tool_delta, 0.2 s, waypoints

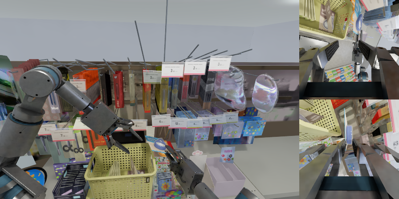R 90 452 545, -32 14 94, 28 -93 24, 18. L -56 352 454, 59 78 22, 69 -63 36, 59. Base. Camera 745, 1 34 94, 100 -2 0

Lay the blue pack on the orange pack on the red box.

R493501504500499494482 L500500500500500500502 B500500500
